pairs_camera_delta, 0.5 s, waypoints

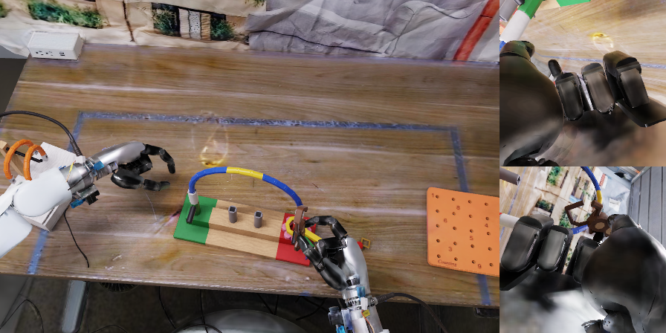R 101 124 923, -84 -52 -14, -35 73 -59, 14, tips 2 -150 240, 0 -176 242, 9 -146 145, 33 -145 138, 48 -147 128. L -180 25 1095, 77 49 42, 21 -80 56, 26, tips -36 151 231, -36 185 231, -13 155 133, 7 158 128, 24 168 121. Camera 1105, 0 -52 -86

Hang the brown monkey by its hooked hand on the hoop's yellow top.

R: position x=-110 y=-60 z=+14 rotation rx=-15.0 ry=-9.4 rz=+9.0 grip=-14 thumb thumb_x=+0 thumb_y=+0 thumb_z=+0 index index_x=+0 index_y=-1 index_z=+0 | L: position x=+0 y=+0 z=+0 rotation rx=+0.1 ry=-0.1 rz=+0.0 grip=+2 thumb thumb_x=+0 thumb_y=+1 thumb_z=+0 index index_x=+0 index_y=-1 index_z=+0 middle middle_x=+0 middle_y=+0 middle_z=+0 little little_x=+0 little_y=+0 little_z=+0
